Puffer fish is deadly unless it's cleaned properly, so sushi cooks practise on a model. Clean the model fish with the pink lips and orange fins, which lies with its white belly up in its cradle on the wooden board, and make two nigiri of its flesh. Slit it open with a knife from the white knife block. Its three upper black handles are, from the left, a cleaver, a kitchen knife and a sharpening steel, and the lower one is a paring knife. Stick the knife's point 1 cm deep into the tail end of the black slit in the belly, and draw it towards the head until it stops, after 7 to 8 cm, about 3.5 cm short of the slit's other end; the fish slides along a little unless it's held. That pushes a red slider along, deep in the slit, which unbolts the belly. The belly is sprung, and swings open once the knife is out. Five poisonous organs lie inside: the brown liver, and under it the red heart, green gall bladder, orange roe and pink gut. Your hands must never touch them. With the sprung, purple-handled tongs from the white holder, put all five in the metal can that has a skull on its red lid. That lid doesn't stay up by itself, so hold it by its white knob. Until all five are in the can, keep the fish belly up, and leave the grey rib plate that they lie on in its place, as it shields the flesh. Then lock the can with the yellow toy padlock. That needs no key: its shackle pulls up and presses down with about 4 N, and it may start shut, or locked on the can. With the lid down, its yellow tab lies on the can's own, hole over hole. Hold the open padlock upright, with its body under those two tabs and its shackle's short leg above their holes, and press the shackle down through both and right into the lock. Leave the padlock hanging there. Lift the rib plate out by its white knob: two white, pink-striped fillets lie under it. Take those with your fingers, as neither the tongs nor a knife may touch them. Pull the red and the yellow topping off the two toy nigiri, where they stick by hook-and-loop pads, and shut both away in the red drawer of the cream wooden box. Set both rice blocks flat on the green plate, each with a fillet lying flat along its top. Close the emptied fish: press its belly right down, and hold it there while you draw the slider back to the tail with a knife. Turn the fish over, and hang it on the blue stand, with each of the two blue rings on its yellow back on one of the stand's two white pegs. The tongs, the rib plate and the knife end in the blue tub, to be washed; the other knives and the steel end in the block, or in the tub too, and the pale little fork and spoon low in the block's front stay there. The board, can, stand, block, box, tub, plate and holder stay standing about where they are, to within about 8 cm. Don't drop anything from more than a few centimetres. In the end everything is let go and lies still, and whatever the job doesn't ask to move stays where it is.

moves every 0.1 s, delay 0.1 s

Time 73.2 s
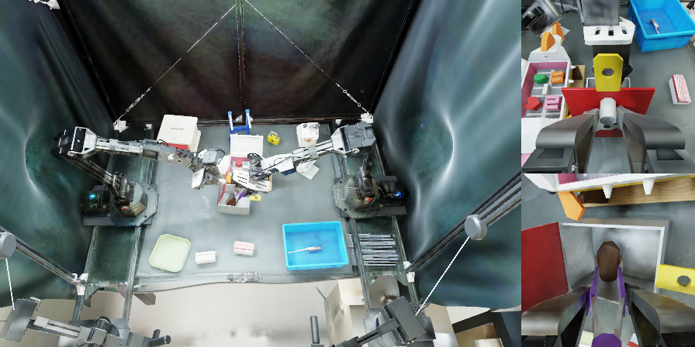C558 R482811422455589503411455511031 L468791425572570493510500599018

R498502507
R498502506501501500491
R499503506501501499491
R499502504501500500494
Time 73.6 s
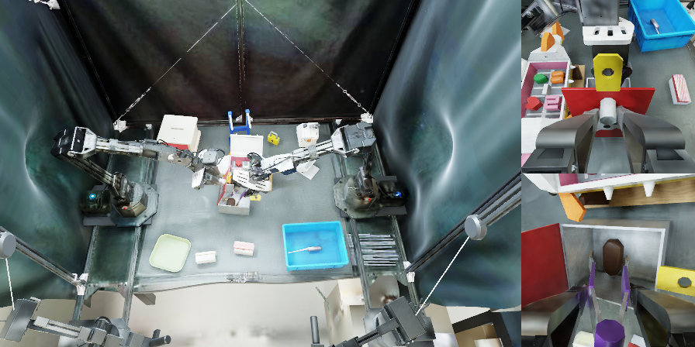C558 R482811422455589504411455511035 L468791425572570493510500599018

R499502505
R498502505
R499502504
R505489504
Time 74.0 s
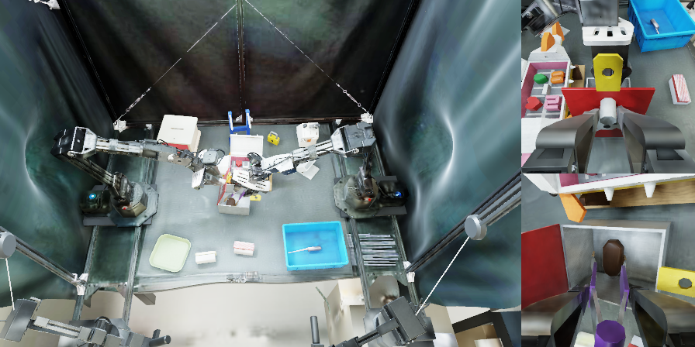C558 R482811422455589504411455511035 L468791425572570493510500599018

R512477502
R517466502
R519462500
R520463500
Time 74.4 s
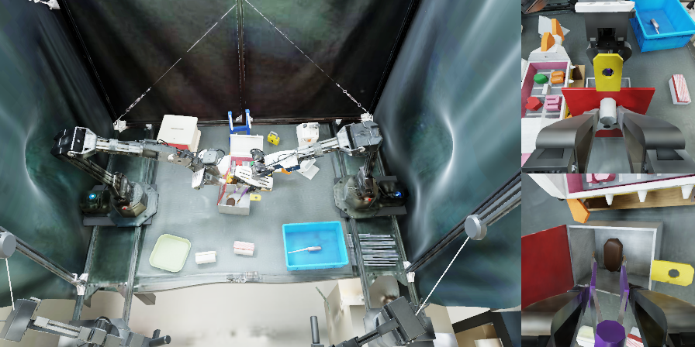C558 R486802423455589505412455512035 L468791425572570493510500599018

R520465499
R512468509499499495500
R503471517499498492500
R493477531499498489500
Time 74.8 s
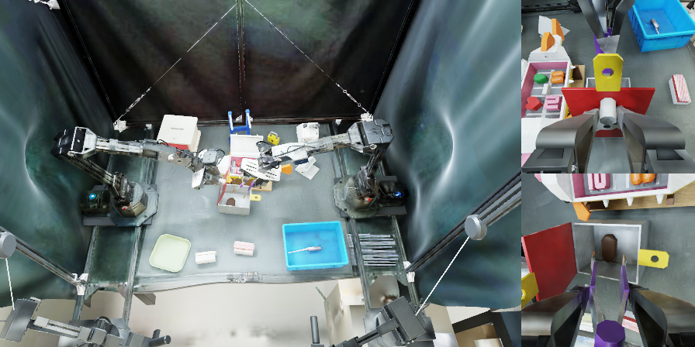C558 R491789425461592503408461510035 L468791425572570493510500599018

R486484540499499488500
R489493530499500491500
R488493529499499490500
R487492529499498489500
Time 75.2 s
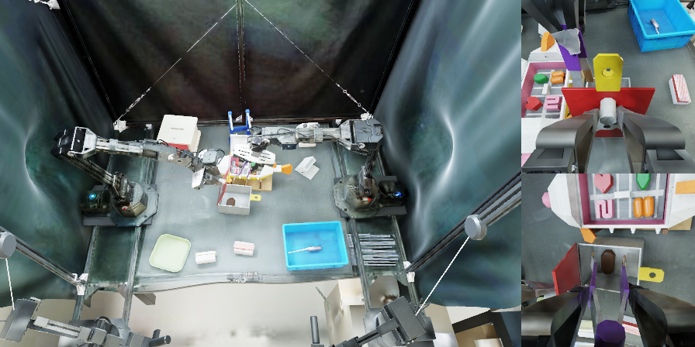C558 R488787435471596501405471509035 L468791425572570493510500599018

R489493526499499491500
R490494526499500493500
R490493524500499493500
R491494522500499493500
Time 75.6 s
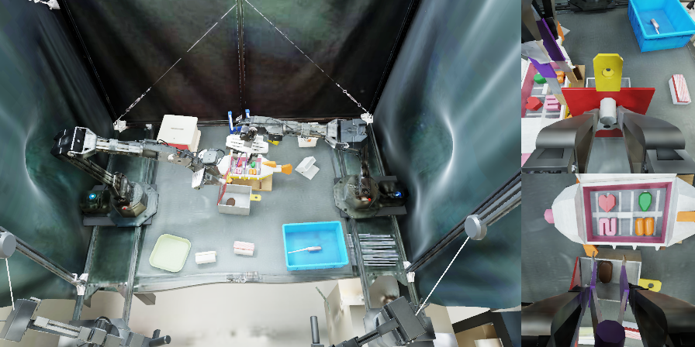C558 R484785443483598500402483508035 L468791425572570493510500599018

R492494520500499494500
R495496515500499496500
R495499511500500497500
R495500509500500497500
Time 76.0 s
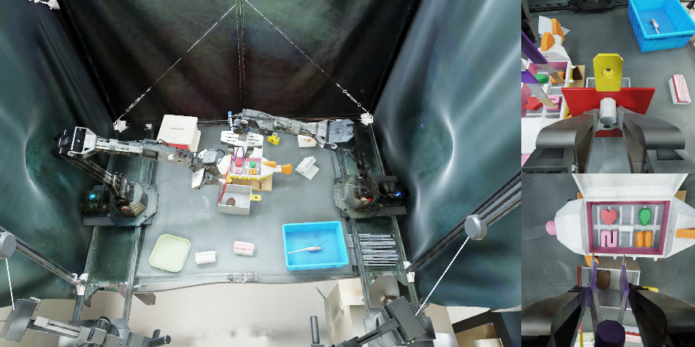C558 R483784448489599499401489507035 L468791425572570493510500599018

R495503508500500497500
R496501509500500498500
R497502510500500497500
R497501509
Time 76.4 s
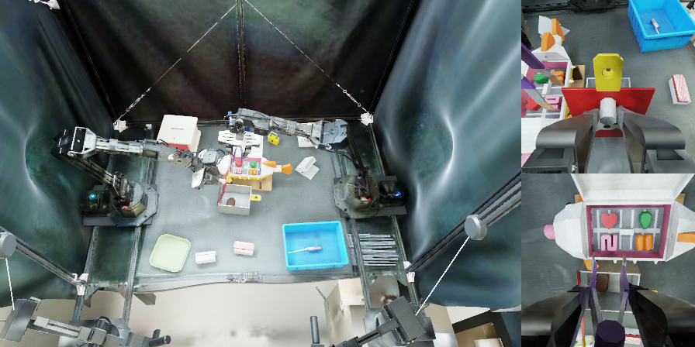C558 R481786449493600498400493507035 L468791425572570493510500599018

R497501508500500498500
R497500507
R498499507
R499497505
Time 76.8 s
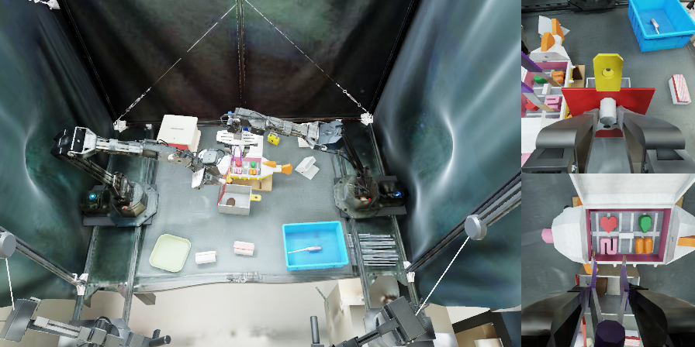C558 R481787450496600498400496507035 L468791425572570493510500599018

R499497504
R499497504
R499497503
R500497504
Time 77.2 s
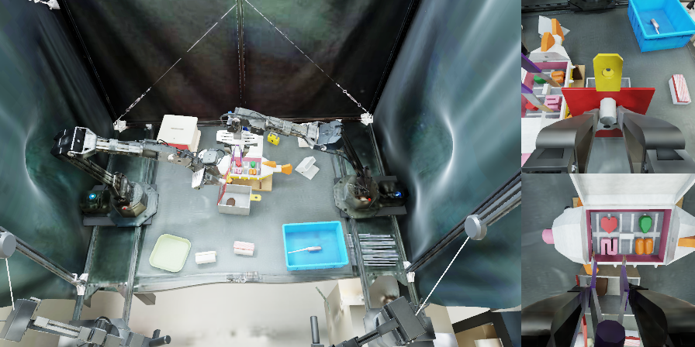C558 R481787450496600498400496507035 L468791425572570493510500599018

R500498504
R499497504
R500498504
R500498504
R500498504
R500498504
R500497504
R500498504
R500498504
R500498504
R500498504
R500497504
R500498504
R499497504
R500497504
R500498504
R500497504
R500498503
R500498504
R500500505500500500500
R499501505
R499504505500500499500
R499502505
R499501505500500499500
R498502505
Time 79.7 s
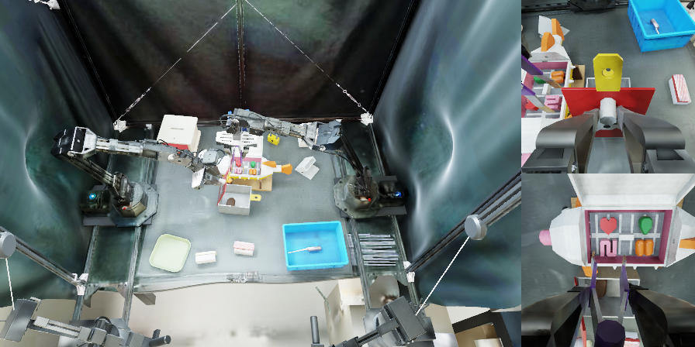C558 R480789451497600498400497507035 L468791425572570493510500599018

R499503506
R499501505
R499502506501500499500
R499504506
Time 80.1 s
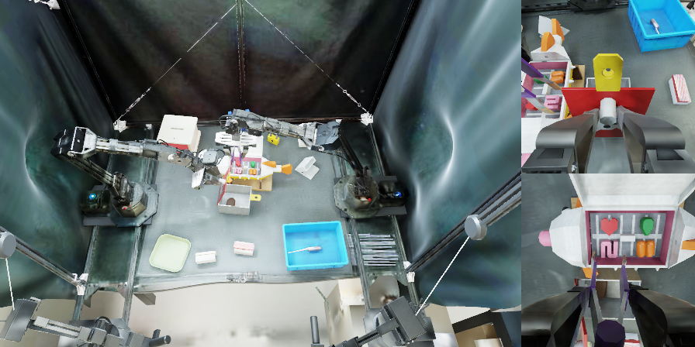C558 R480790451498600498400498507035 L468791425572570493510500599018

R499504506
R499501505
R499503505
R500504504
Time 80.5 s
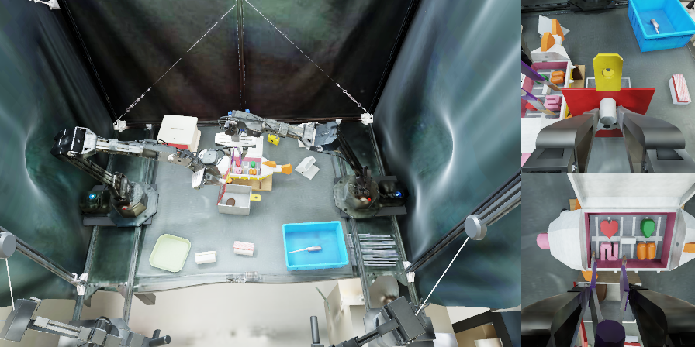C558 R480791451499600498400499507035 L468791425572570493510500599018

R501505505
R502507503
R502506504
R501505504
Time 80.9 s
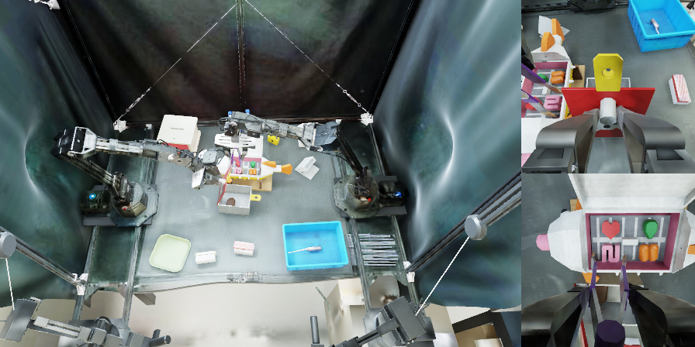C558 R479794451499600498400499507035 L468791425572570493510500599018

R501505504
R502505503
R502505505
R502502504
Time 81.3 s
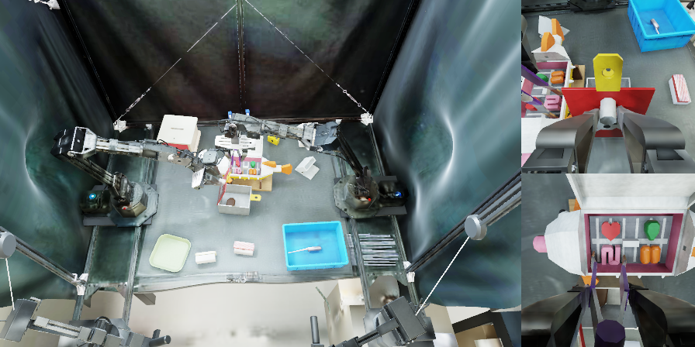C558 R479795451498600498400499507035 L468791425572570493510500599018

R500500500
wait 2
R500499501
R500499501
R500498501
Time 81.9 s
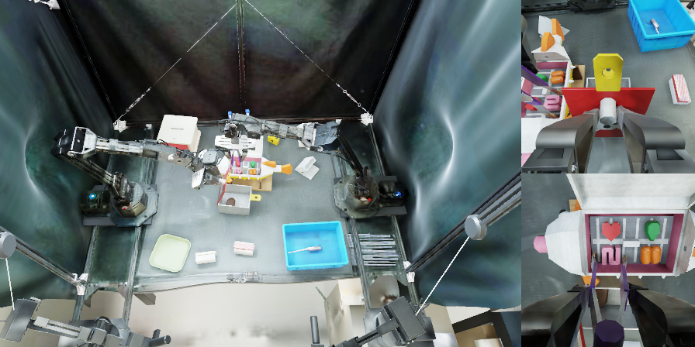C558 R479795451499600498400499507035 L468791425572570493510500599018

hold
R500498501500500501480
R499498501500500501480
R500499501500500500487
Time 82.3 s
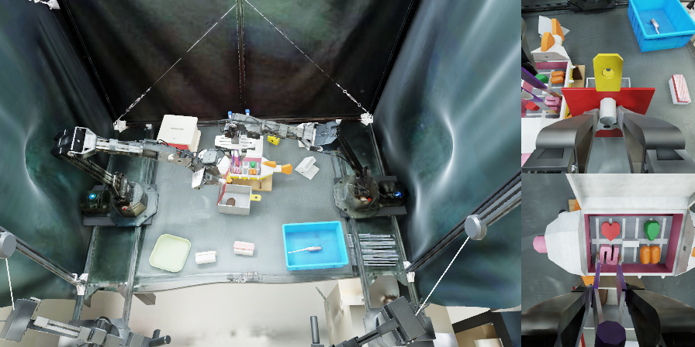C558 R479795451499600498400499507026 L468791425572570493510500599018

R500499501500500500489
R501499502500500500489
R500499501500500501489
R500488501
R501477501
R505465499500500505490
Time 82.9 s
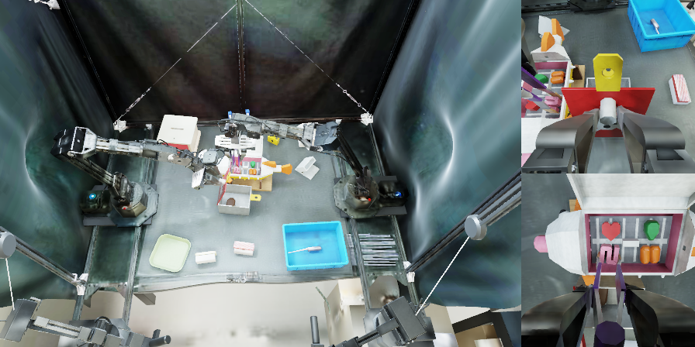C558 R479793451499600498400499507026 L468791425572570493510500599018

R509461498500500509490
R514468486501501512490
R518479473501501512490
R513491474501500509490
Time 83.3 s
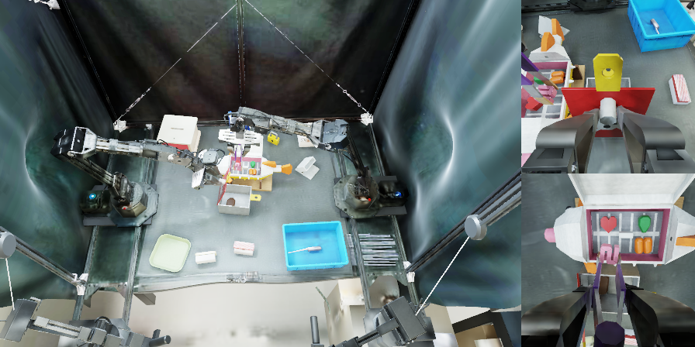C558 R483785448489599499401489509026 L468791425572570493510500599018

R512496468501499508490
R514500467501501508490
R512499473501501507490
R513499470500500507490
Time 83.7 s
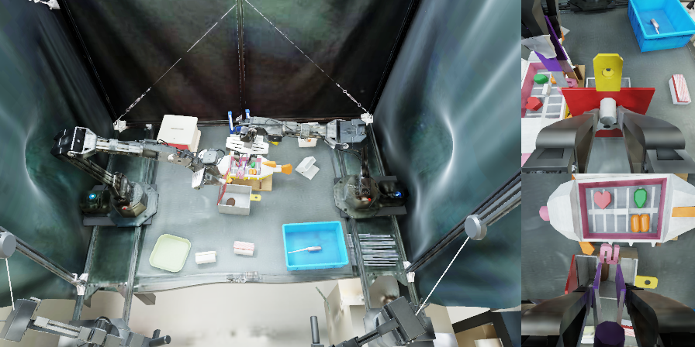C558 R487785437481598500402481509026 L468791425572570493510500599018

R515501467500500507490
R512501472501500506490
R512502469501500506490
R513503467501501507490
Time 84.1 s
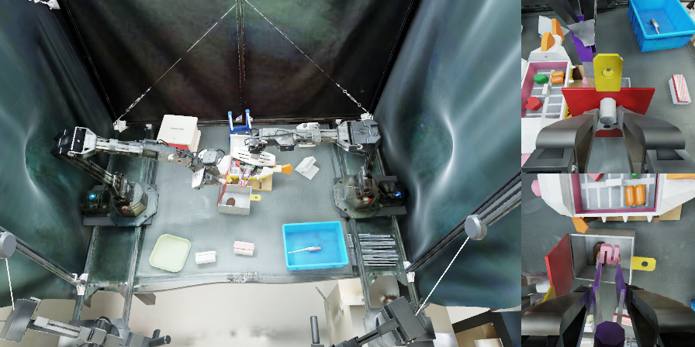C558 R491786428474597501404474511026 L468791425572570493510500599018

R511501473501500506490
R507511476501499505490
R505520479501500505490
R498527486501500504490
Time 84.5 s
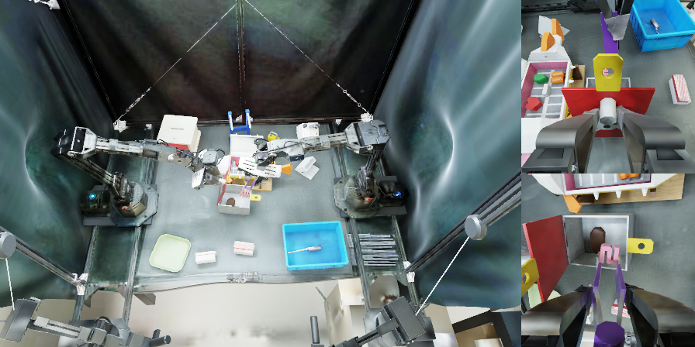C558 R493791418467594502406467512026 L468791425572570493510500599018

R493531492
R490532499
R491532501
R493527502
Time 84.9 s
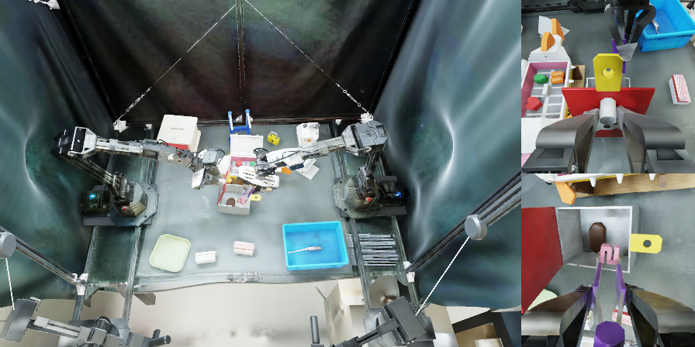C558 R490799416465594502407465511026 L468791425572570493510500599018

R496518502
R498515503
R497515503
R497515503
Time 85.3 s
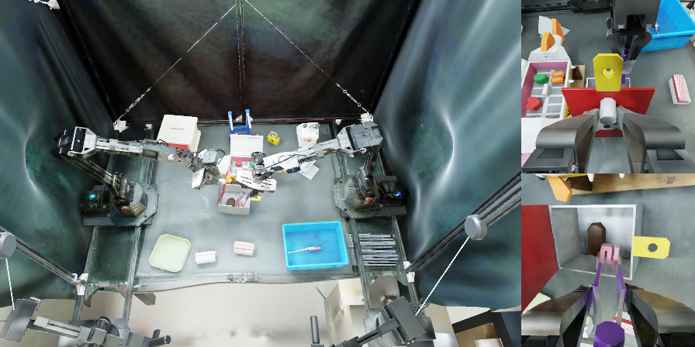C558 R489804416465594502407465511026 L468791425572570493510500599018

R498514504
R498512504
R499511504
R499510504
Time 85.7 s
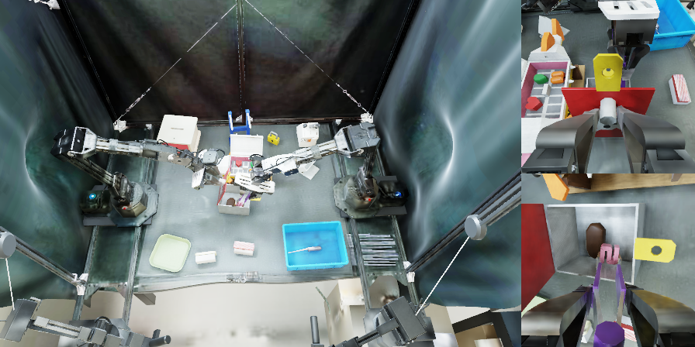C558 R487807416465594502407465510026 L468791425572570493510500599018

R499510504
R499511504
R500508505
R501507505
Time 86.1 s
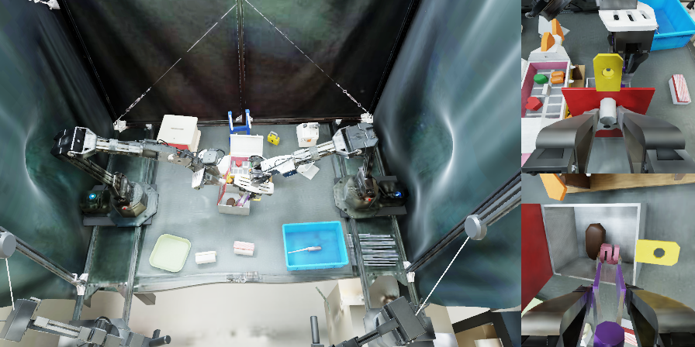C558 R487808416465594502407465510026 L468791425572570493510500599018

R501505505
R501505504
R501504504
R502505504
R501504503
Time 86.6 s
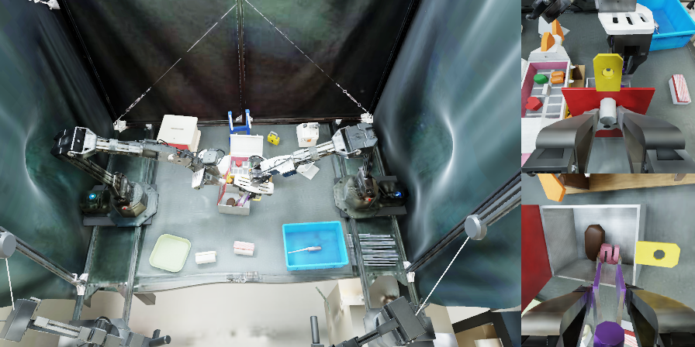C558 R487809416465594502407465511026 L468791425572570493510500599018

R501503502
R501503503
R501503502
R501502503
R501503503
R501503503
R501502502
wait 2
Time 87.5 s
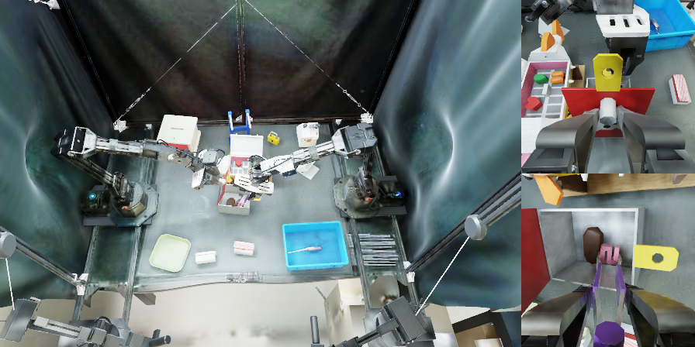C558 R487810417466594503407466511026 L468791425572570493510500599018

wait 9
R500501500500500500514
R499500500500500500506
hold
R500500499500500500495
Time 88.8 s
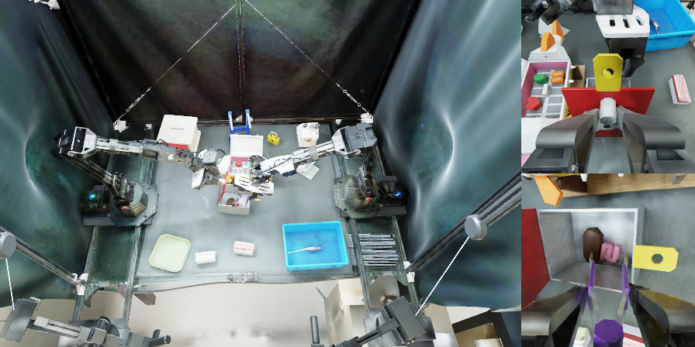C558 R487810417466594503407466511035 L468791425572570493510500599018

hold
hold
hold
R504485500
R510472499
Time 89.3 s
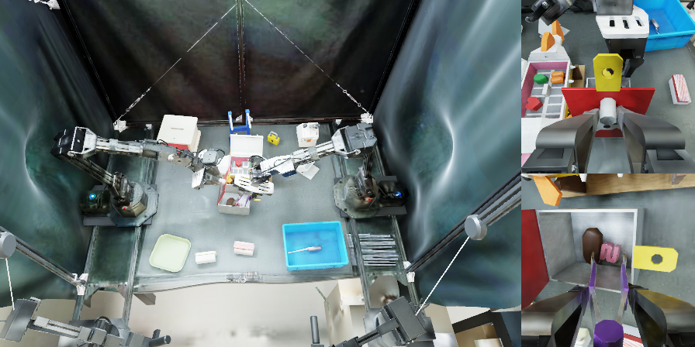C558 R488810417467594503406467511034 L468791425572570493510500599018

R512459497
R511453497
R511452496
R510451496499498502500
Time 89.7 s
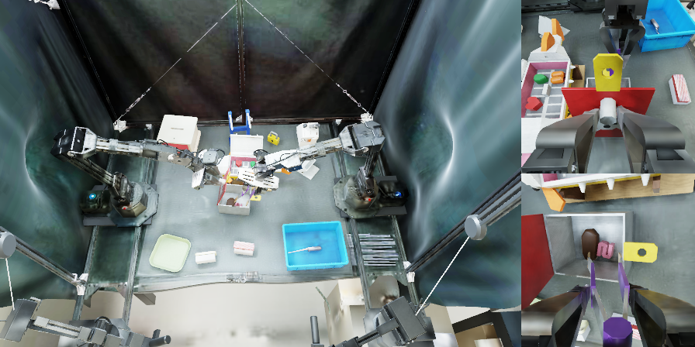C558 R493798418468595504406468513034 L468791425572570493510500599018

R503459509499498500500
R496467522499497498500
R494479521
R490487528499500498500
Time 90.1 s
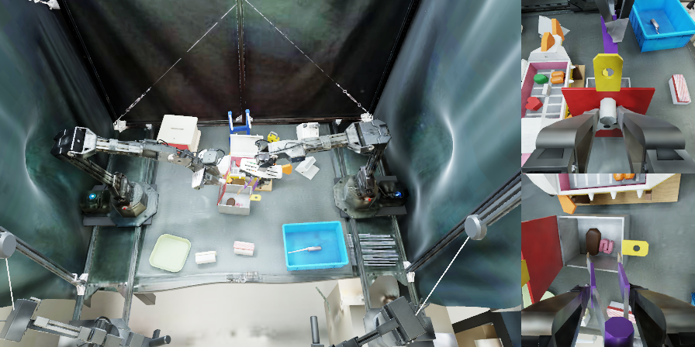C558 R494788424471596502405471511034 L468791425572570493510500599018

R488491529499499497500
R489492525499499497500
R488492530499500497500
R486491532499498497500
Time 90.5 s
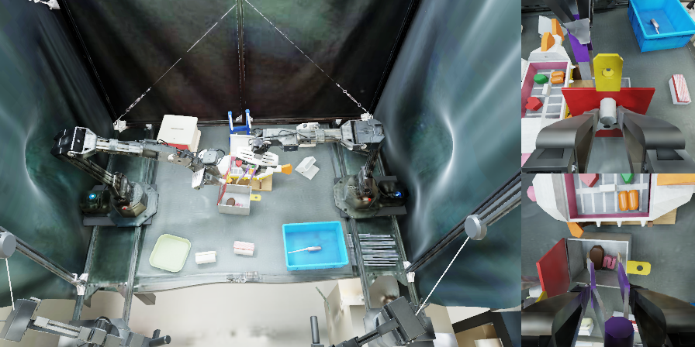C558 R491786434477597501403477510034 L468791425572570493510500599018

R488492526499499497500
R488491530499499497500
R487490533500498497500
R489491525
